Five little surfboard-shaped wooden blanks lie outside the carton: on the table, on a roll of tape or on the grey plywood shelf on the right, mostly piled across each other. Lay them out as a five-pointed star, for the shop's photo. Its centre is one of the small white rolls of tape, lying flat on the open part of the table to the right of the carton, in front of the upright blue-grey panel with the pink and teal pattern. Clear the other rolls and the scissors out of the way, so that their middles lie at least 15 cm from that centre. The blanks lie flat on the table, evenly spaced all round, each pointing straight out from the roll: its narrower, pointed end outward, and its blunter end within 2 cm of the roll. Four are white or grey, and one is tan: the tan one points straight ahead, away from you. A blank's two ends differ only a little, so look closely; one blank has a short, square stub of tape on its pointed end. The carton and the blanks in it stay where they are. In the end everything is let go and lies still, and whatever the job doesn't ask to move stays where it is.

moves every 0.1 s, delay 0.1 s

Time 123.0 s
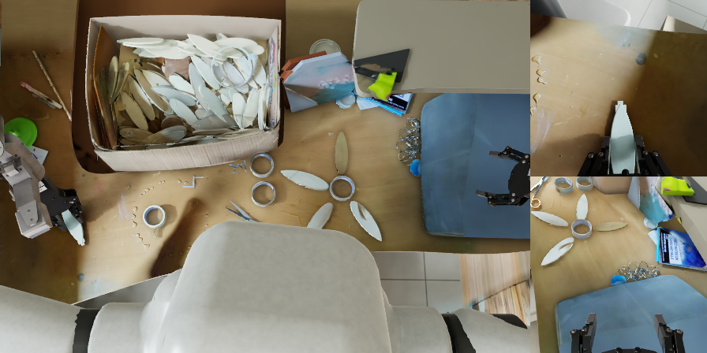C575 R601718309439571535533482593069e627630218 L399751290524586455411500454029e373645258

L533476506500499499490
L530484506
L519495504
L515499502500499500490
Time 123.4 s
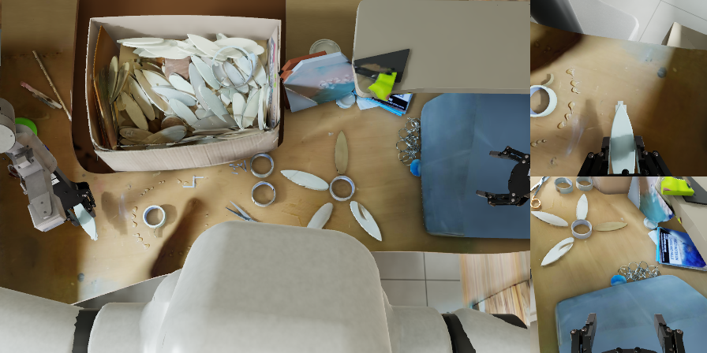C575 R601718309439571535533482593069e627630218 L408744292525586455412501452029e372643257

L516499502
L516499502500499499490
L517499502
L516500503500499499490
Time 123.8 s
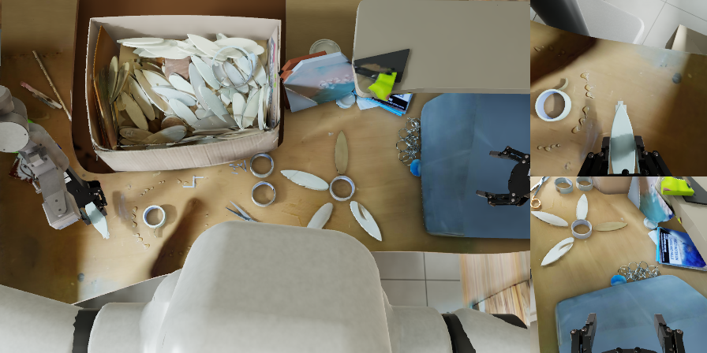C575 R601718309439571535533482593069e627630218 L414744292526586456413501451029e373643259

L516499503500498500490
L515499502
L516499502501499499490
L517499503501498499490
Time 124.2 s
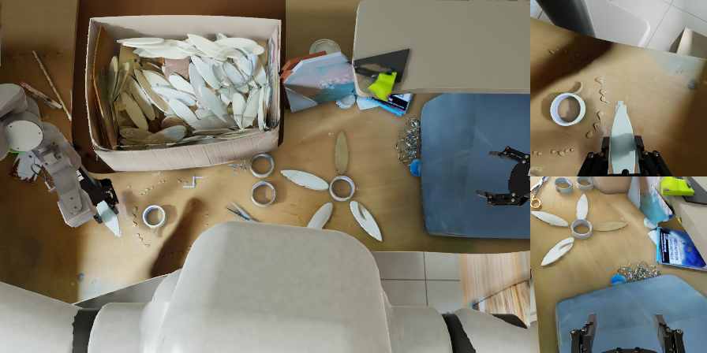C575 R601718309439571535533482593069e627630218 L420744293527586456414501449029e374643261

L515499502
L516498502500498500490
L516498502500497500490
L516498502
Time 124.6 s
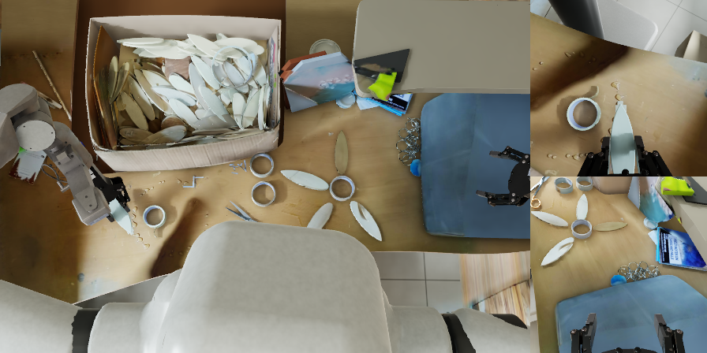C575 R601718309439571535533482593069e627630218 L426744294528586458416501446029e374643263

L516498502500498499490
L516498503501497499490
L515499502501497500490
L516499502500498500490
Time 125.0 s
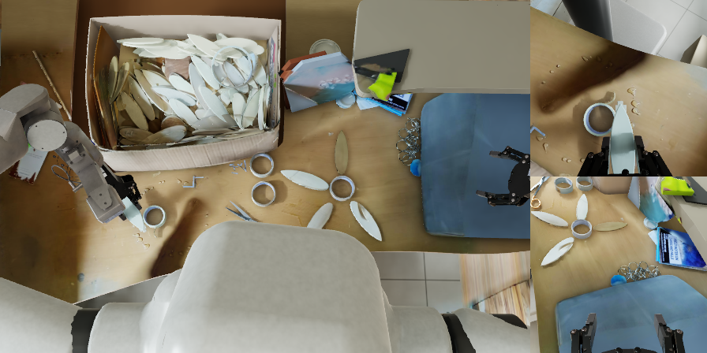C575 R601718309439571535533482593069e627630218 L432744295530586459418501442029e375643265

L516498502500498500490
L516498502500497500490
L516498502500497500490
L516498502501497500490
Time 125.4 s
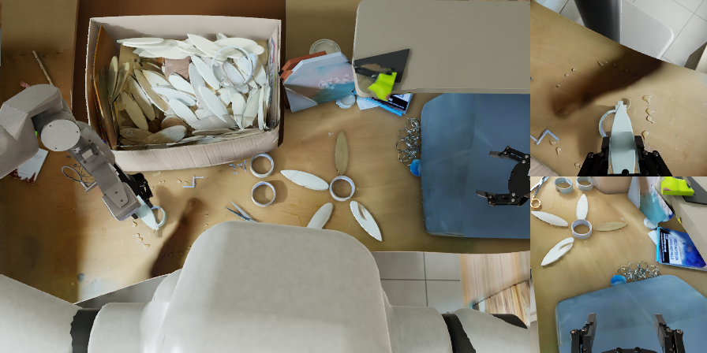C575 R601718309439571535533482593069e627630218 L437744296532586460421501439029e376643267

L516498502501497499490
L516498501500497499490
L516498502500497500490
L516498502500497500490
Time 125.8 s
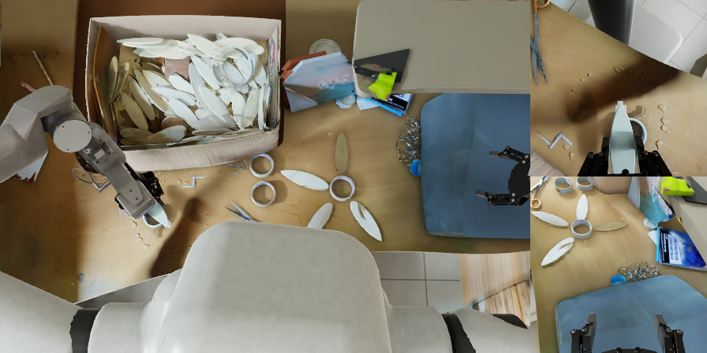C575 R601718309439571535533482593069e627630218 L443743297534586463424501435029e376643268

L516498502500496500490
L515498502500496500490
L516498501500497500490
L516498502500497500490
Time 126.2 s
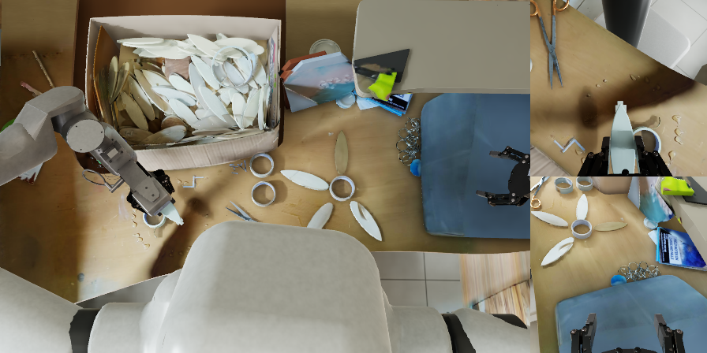C575 R601718309439571535533482593069e627630218 L449743298535587464428500430029e377643271

L516498501500496500490
L515498502501496500490
L516498501500496500490
L516498501500496500490
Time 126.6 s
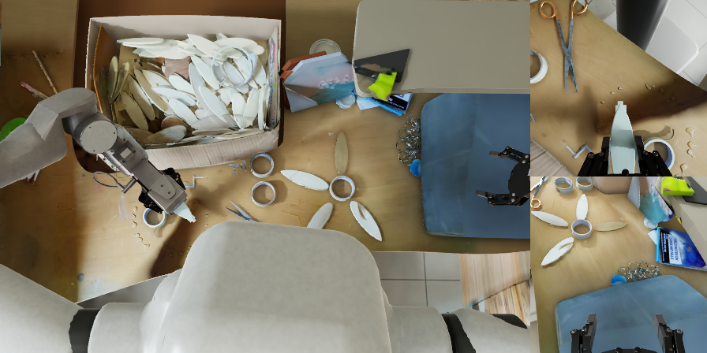C575 R601718309439571535533482593069e627630218 L455743299537587467433500426029e378643273

L516498502500496500490
L516498501500496499490
L515498501500497499490
L515498501500496500490
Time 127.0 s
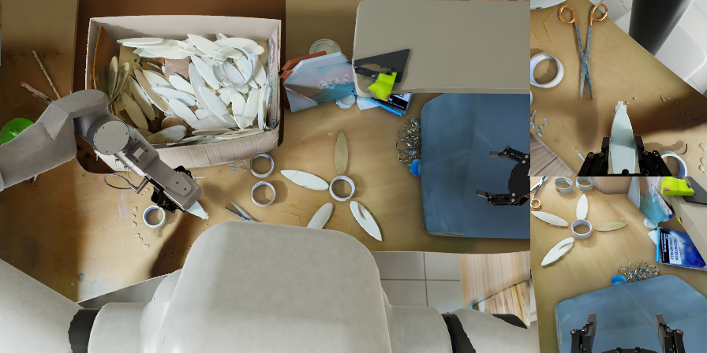C575 R601718309439571535533482593069e627630218 L461743299539587469438500422029e380643275

L516498502500495500490
L517498501500496500490e502507504
L515498501500496500490e502507504
L516498501500496500490
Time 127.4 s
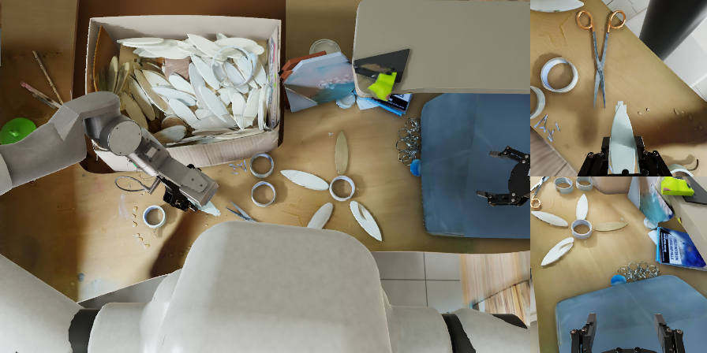C575 R601718309439571535533482593069e627630218 L467742300540587472444500417029e381644277

L516498501500496500490
L516498501500496500490
L516498501500496500490
L516498501500496499490
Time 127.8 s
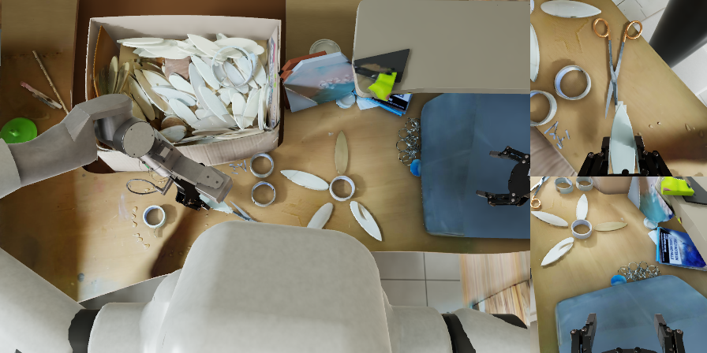C575 R601718309439571535533482593069e627630218 L472742301542587475449499414029e383645280

L515498501500496499490
L515499501499495500490
L516499501499495500490
L516498501500496500490e504509505
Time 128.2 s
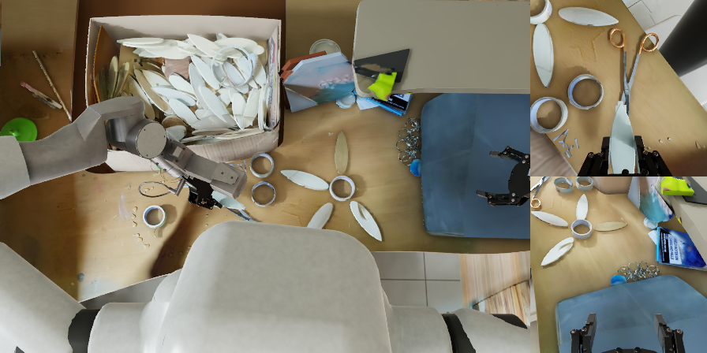C575 R601718309439571535533482593069e627630218 L478742302544587478456499410029e385646282

L515498501500496500490e504509504
L516498501500495499490
L516499501500495500490
L516499500499496500490
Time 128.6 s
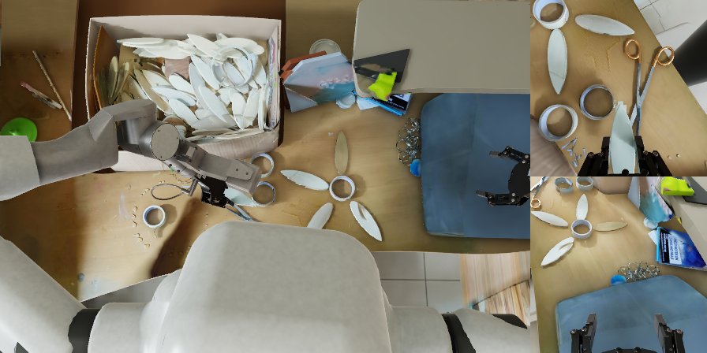C575 R601718309439571535533482593069e627630218 L484742303545587481463499407029e387649284

L517498501499496499490
L515498502500495500490
L514499502500495500490
L516499501500496499490
